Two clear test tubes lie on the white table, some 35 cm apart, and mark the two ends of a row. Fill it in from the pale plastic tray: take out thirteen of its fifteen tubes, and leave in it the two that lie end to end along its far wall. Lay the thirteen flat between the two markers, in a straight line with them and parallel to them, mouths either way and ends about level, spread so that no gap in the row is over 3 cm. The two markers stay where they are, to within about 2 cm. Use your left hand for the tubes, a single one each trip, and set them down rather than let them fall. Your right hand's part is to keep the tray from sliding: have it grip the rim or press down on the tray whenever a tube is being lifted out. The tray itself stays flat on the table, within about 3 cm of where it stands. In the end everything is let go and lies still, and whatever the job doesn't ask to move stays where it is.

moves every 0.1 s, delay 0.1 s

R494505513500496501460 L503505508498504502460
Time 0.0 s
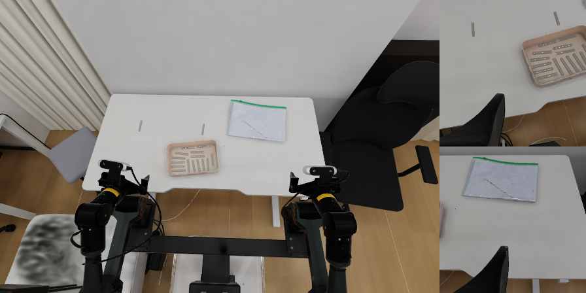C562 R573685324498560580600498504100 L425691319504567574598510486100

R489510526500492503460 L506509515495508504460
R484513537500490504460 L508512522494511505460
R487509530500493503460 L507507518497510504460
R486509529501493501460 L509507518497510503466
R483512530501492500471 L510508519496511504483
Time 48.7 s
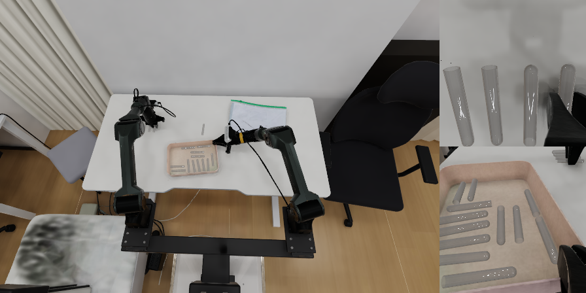C562 R490763394405532499499498600004 L407773425498600506600502491012

R502508498 L496499499
R502508498 L497499500
R502508498 L497499500
R502508498 L497499500500499501514
R502508498 L497499500500499501508
R502508498 L497499500
R502508498 L498498501
R502509498 L498498501
R502508498 L498498501
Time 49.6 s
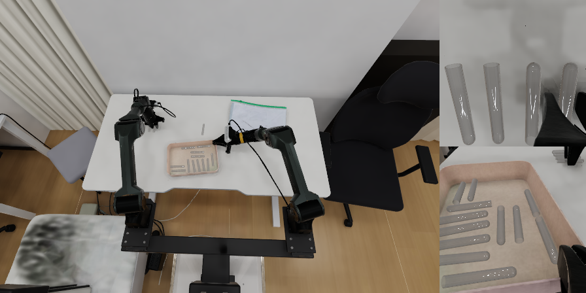C562 R490763394405532499499498600004 L407773424498600506600503492020

R502508498 L498498501
R502508498 L499485500500501501500
R502508498 L500472499500503501500
R502508498 L506465491500511501500
R502508498 L513462484501519500500
R502508498 L519472475500524500500
R502508498 L524482472501526500500
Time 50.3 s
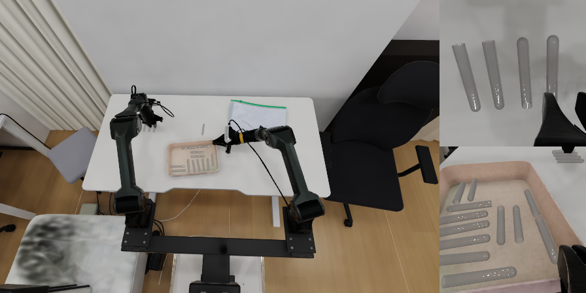C562 R490763394405532499499498600004 L408762417498600504597503477020

R502508498 L520489484502518500500
R502508498 L521493484503518500500
R502508498 L523493481503520499500
R502508498 L518494486503516499500
R502508498 L521494484503517499500
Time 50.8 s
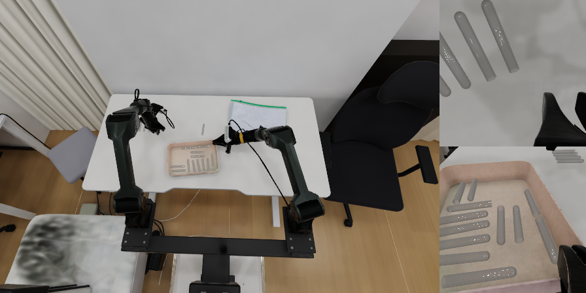C562 R490763394405532499499498600004 L415761406499600503587502451020

R502508498 L523494480502519499500
R502508498 L519495486502515499500
R502508498 L521495484502517499500
R502508498 L523495480503519500500
R502508498 L518495485503516500500
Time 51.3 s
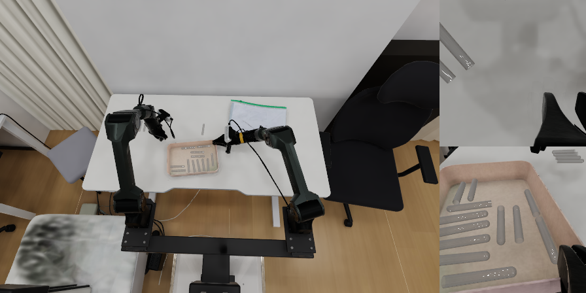C562 R490763394405532499499498600004 L421760397501600503574501433020

R502508498 L520496483502517499500
R502508498 L522496479502520499500
R502508498 L518496485502516499500
R502508498 L521496482502517499500
R502508498 L523496478502519499500
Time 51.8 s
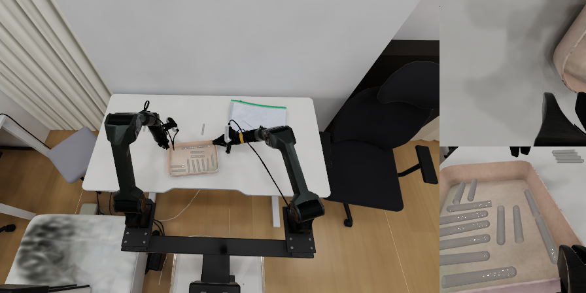C562 R490763394405532499499498600004 L427760388502600502556500417020

R502508498 L519496484502515499500
R502508498 L520497482501517500500
R502508498 L522496478502519500500
R502508498 L518497484502515500500
R502508498 L519498481501518499500
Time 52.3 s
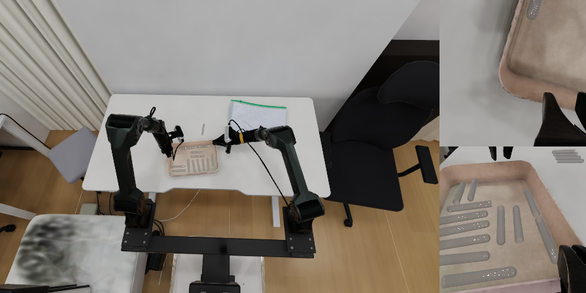C562 R490763394405532499499498600004 L434759377503600501535500406020

R502508498 L520499480501519499500
R502508498 L517499483502517500500
R502508498 L516503485502515500500
R502508498 L514505488502513499500
R502508498 L514506488501513499500
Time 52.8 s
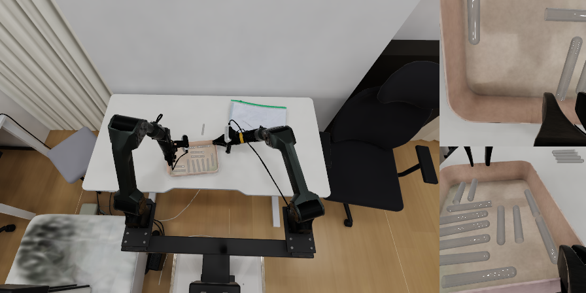C562 R490763394405532499499498600004 L439760370504600500515499401020

R502508498 L512506490501512500500
R502508498 L509504494501508500500
R502508498 L506507496501505500500
R502508498 L504509498500504500500
R502508498 L503510498500503500500
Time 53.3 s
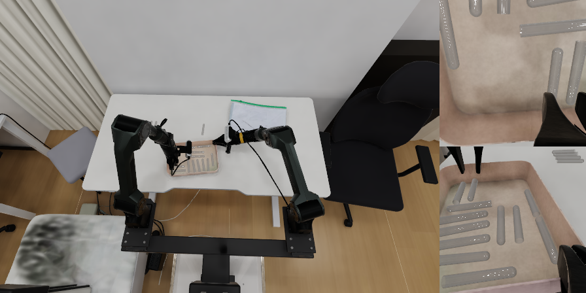C562 R490763394405532499499498600004 L442762367504600500506500400020

R502508498 L503510498500503500500
R502508498 L503509499500503500500
R502508498 L503510498500503500500
R502508498 L502507499
R502508498 L502504500
